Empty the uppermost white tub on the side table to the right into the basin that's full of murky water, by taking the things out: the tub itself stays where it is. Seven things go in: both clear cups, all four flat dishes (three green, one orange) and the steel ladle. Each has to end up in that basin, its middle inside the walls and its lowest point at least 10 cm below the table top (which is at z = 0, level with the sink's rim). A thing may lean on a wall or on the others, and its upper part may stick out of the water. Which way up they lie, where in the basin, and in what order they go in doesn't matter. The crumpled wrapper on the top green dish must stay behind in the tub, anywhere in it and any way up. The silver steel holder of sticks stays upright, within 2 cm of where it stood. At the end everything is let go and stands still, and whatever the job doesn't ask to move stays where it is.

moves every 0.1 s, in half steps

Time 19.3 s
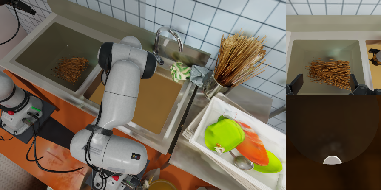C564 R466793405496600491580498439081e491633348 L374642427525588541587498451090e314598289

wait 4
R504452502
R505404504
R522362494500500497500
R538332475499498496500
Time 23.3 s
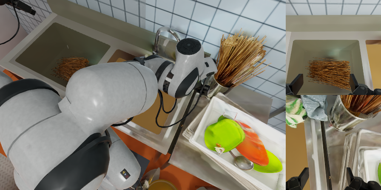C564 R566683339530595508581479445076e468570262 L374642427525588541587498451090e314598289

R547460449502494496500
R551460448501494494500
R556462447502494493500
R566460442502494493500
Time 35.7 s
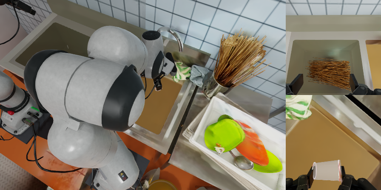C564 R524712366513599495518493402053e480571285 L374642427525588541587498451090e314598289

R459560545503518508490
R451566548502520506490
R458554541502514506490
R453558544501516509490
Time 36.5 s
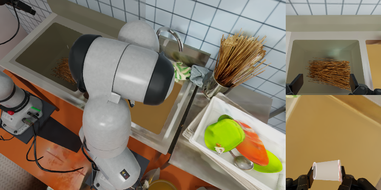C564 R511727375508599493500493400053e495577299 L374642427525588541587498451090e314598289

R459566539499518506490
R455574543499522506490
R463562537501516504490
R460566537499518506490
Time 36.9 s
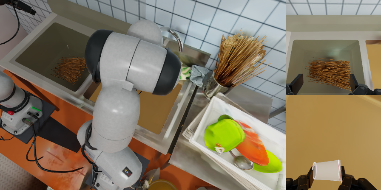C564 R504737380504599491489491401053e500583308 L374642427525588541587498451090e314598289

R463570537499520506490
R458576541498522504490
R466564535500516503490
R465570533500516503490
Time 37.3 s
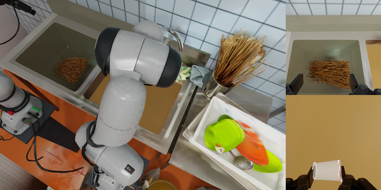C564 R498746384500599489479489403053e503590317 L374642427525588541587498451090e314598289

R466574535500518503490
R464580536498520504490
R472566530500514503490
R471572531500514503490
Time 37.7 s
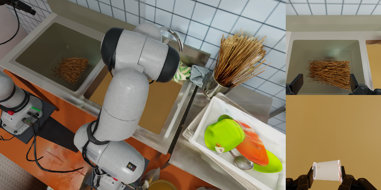C564 R493756387497599487471487405053e504598325 L374642427525588541587498451090e314598289

R471576531500516503490
R468584534497520502490
R473570527498516501490
R473576527500516503490
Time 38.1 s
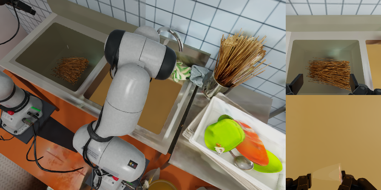C564 R488767391496599485463485408053e504607333 L374642427525588541587498451090e314598289

R473580527498518504490
R471588528498520504490
R478570524498516504490
R476576525500510503490
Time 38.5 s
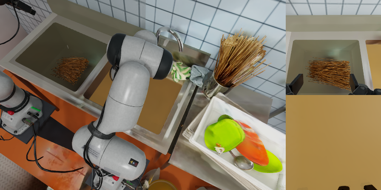C564 R485778393493598484457482412053e503617339 L374642427525588541587498451090e314598289

R478574524501506502490
R479572523
R481566521
R484552519
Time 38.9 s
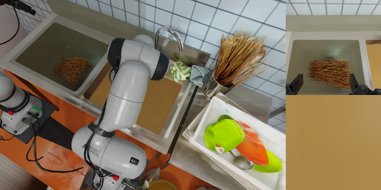C564 R482786395492598483456482412053e502625343 L374642427525588541587498451090e314598289

R492544516
R497534512
R501528509
R500526507
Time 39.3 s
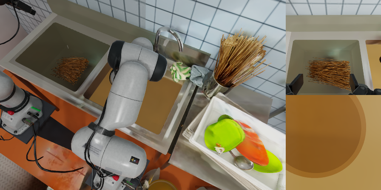C564 R481793396492598483456482412053e500630345 L374642427525588541587498451090e314598289

R500524507
R499520506
R499520506
R499520506
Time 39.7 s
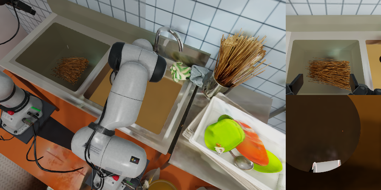C564 R481795396492598483455482412053e500633345 L374642427525588541587498451090e314598289

R499516506
R499510506
R499506506502502499522
R501504504502502499522
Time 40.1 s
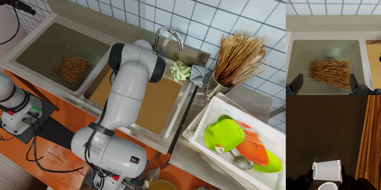C564 R481797396492598483455482412053e500634346 L374642427525588541587498451090e314598289

R501502504502502499522
R501502504502502499515
hold
hold
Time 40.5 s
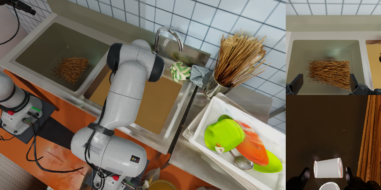C564 R481797397493598484454482413075e499634346 L374642427525588541587498451090e314598289

hold
hold
hold
hold
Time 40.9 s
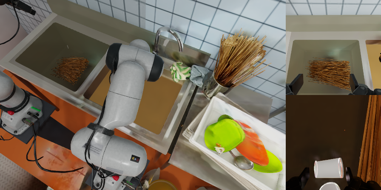C564 R481797397493598484454483413075e498634346 L374642427525588541587498451090e314598289

hold
hold
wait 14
R502450503
R507404510
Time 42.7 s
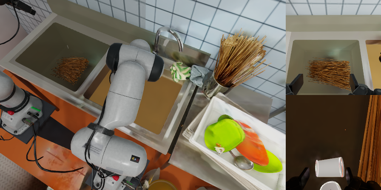C564 R481796398492599485454483413075e499632346 L374642427525588541587498451090e314598289

R522362499501508502500
R535336480500514503500
R547330453498518504493
R538376447495514504493
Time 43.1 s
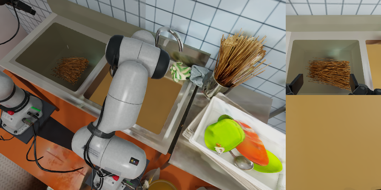C564 R484778401489599488449484415075e501619340 L374642427525588541587498451090e314598289

R541384438495514504493
R543388434495518504500
R548378430496520505500
R559366425496524505492
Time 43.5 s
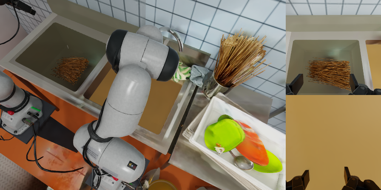C564 R491762395485598489442482420068e505605330 L374642427525588541587498451090e314598289

R567360419499526506492
R572360413498526504489
R573364407498524504500
R573370407496524505493
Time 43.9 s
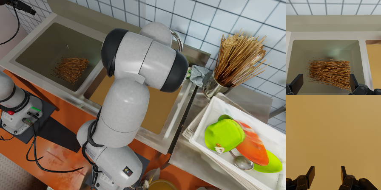C564 R504740384478597492432479430056e506588312 L374642427525588541587498451090e314598289

R573374407496524505500
R573378410498524504493
R574378411498524504500
R574378414498524504493
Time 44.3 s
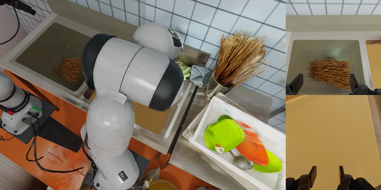C564 R516724371473596494425475439049e499578297 L374642427525588541587498451090e314598289

R574376414496524505500
R576376417496524505494
R577376419496524505500
R578378421498524504493
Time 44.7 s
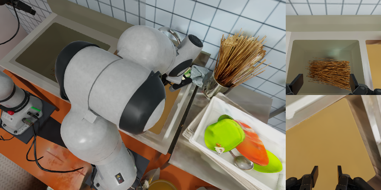C564 R528707358468595495419470449042e489572286 L374642427525588541587498451090e314598289

R578378423498526507500
R582382426498526507493
R589384428499526508500
R597392427497526510493
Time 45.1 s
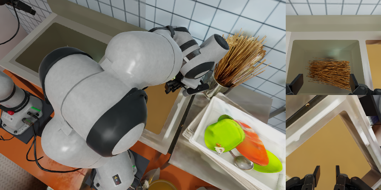C564 R538693347465594498415467459035e482570279 L374642427525588541587498451090e314598289

R603400425495526511495
R600418430494522509492
R595436433493520508500
R588450438490516507500
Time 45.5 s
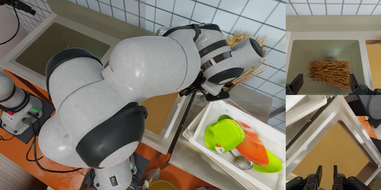C564 R552679335460591505412462472026e483570277 L374642427525588541587498451090e314598289

R569468455489510505500
R573476457489510505500
R580480454489512508500
R590478444487514509500
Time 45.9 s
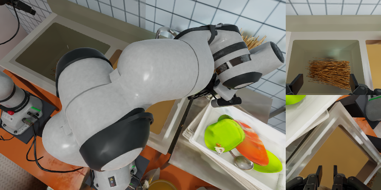C564 R558675330458591506411461476026e486570276 L374642427525588541587498451090e314598289

R581484451489512508500
R587488449489514508500
R588490448486514508500
R595490440484514509500
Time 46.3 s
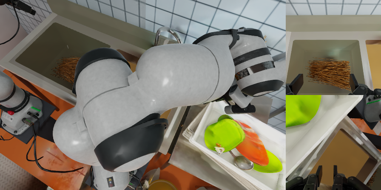C564 R569672322455589508411457483026e494572276 L374642427525588541587498451090e314598289

R582492450486512508500
R587496449486514508500
R589500445484514509500
R597500439483516510500
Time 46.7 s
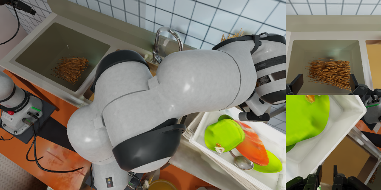C564 R578671316453588509412454488026e502574276 L374642427525588541587498451090e314598289

R584502449484514509500
R587506446484514509500
R590512444483514510500
R598512438483516510500
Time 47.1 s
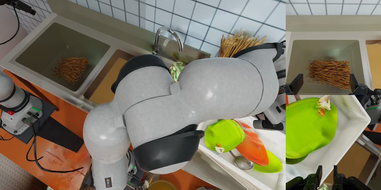C564 R588671309450586511413451494026e511578276 L374642427525588541587498451090e314598289

R584512449484514509500
R587516446483514510500
R589518442481514509500
R592518440480516510500
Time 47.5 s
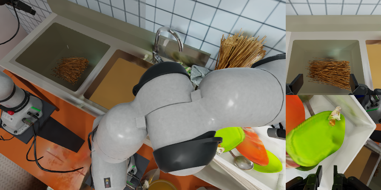C564 R596672304448585512415448499026e520582276 L374642427525588541587498451090e314598289

R583516447481514509500
R576516452481512509500
R570516457483510507500
R562514460483510507500
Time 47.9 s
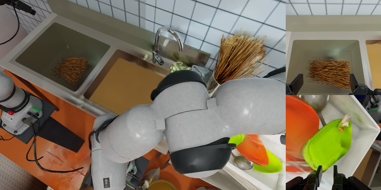C564 R605674298446583513417445504026e529589275 L374642427525588541587498451090e314598289

R556514462482510506500
R548514465482508506500
R544512468484508505500
R538512470484506505500
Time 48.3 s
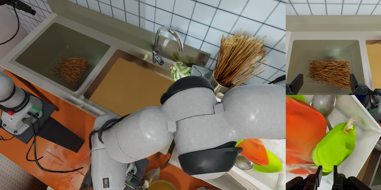C564 R611675295445582514418444507026e535594275 L374642427525588541587498451090e314598289

R536510471484506505500
R533510471484508505500
R533512471484508505500
R528512474485506503500
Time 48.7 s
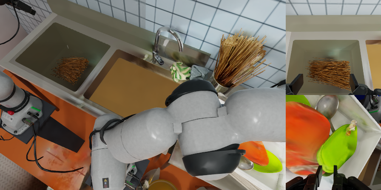C564 R614675293444582514418443508026e538597274 L374642427525588541587498451090e314598289

R524512478485506503500
R519510481485504503500
R515508484485504503500
R514508485484504502500
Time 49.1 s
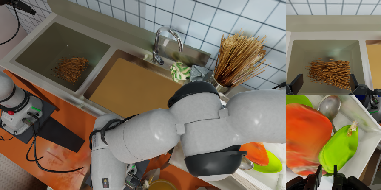C564 R615675293444581514419442509026e539599274 L374642427525588541587498451090e314598289

R513508483484504502500
R512508486487504502500
R510506493491502501500
R508502497
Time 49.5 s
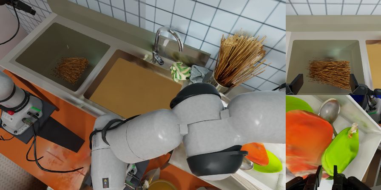C564 R616677291443581511420442514026e541601274 L374642427525588541587498451090e314598289

R504500499
hold
R498496501
R497496500
